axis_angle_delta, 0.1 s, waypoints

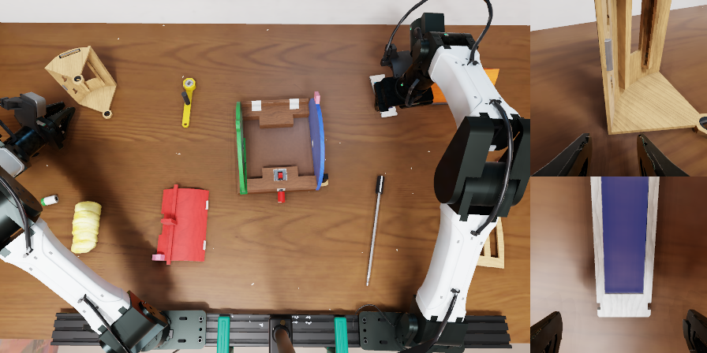R 501 -266 39, 16 3 -99, 17 -99 0, 72. L 485 515 32, 86 -43 -29, -44 -90 1, 28. Camera 63 34 786, 32 0 -95, 1 -100 0

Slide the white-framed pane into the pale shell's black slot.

right position: 0.0 0.0 0.0; rotation: -0.78 0.60 0.17 0.1; gripper: 7.2
left position: 0.3 0.3 0.3; rotation: -0.92 -0.38 0.08 1.1; gripper: 2.7
